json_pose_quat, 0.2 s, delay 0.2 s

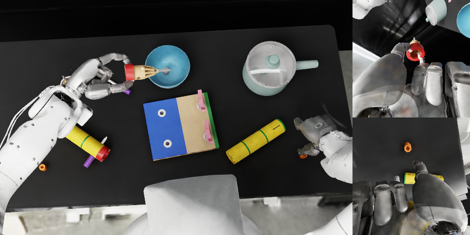R 343 -390 65, -2 -6 -100, -99 14 1, 60, tips -63 -56 201, -59 -127 200, -30 -76 98, -10 -80 92, 9 -86 81. L 522 114 298, -3 -95 -31, 98 2 -17, 45, tips -49 70 195, -50 126 196, -25 80 96, -5 82 91, 13 87 82. Camera 124 27 1283, 26 -3 -96, -11 -99 0
{"right": {"position": [0.343, -0.390, 0.065], "rotation": [0.026, 0.654, -0.756, 0.018], "gripper": 0.060, "thumb": [-0.063, -0.056, 0.201], "index": [-0.059, -0.127, 0.200], "middle": [-0.030, -0.076, 0.098], "ring": [-0.010, -0.080, 0.092], "little": [0.009, -0.086, 0.081]}, "left": {"position": [0.522, 0.114, 0.298], "rotation": [0.368, 0.528, 0.612, -0.460], "gripper": 0.045, "thumb": [-0.049, 0.070, 0.195], "index": [-0.050, 0.126, 0.196], "middle": [-0.025, 0.080, 0.096], "ring": [-0.005, 0.082, 0.091], "little": [0.013, 0.087, 0.082]}}

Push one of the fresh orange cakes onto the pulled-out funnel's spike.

{"right": {"position": [0.299, -0.404, 0.062], "rotation": [0.000, 0.606, -0.795, 0.003], "gripper": 0.062, "thumb": [-0.063, -0.057, 0.201], "index": [-0.059, -0.126, 0.200]}, "left": {"position": [0.522, 0.113, 0.298], "gripper": 0.037, "middle": [-0.025, 0.080, 0.097]}}
